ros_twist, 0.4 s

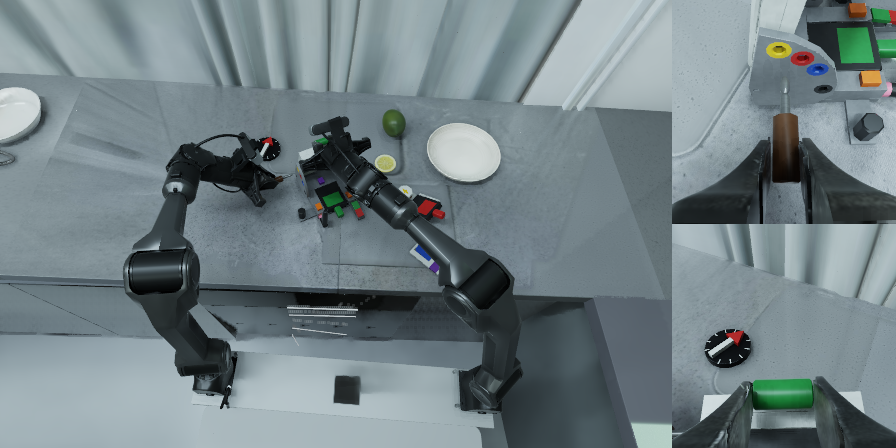R 449 86 184, 77 44 -47, 49 -87 0, 32. L 401 207 94, 34 -60 -72, -87 -49 0, 13. Camera -115 28 873, 47 2 -88, 6 -100 1

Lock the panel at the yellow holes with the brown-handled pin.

right_twist: {linear: {x: -0.021, y: -0.013, z: -0.005}, angular: {x: -0.05, y: 0.08, z: 0.01}}
right_gripper: {position: 0.000}
left_twist: {linear: {x: -0.005, y: 0.000, z: -0.003}, angular: {x: 0.00, y: 0.02, z: -0.02}}
left_gripper: {position: 0.000}
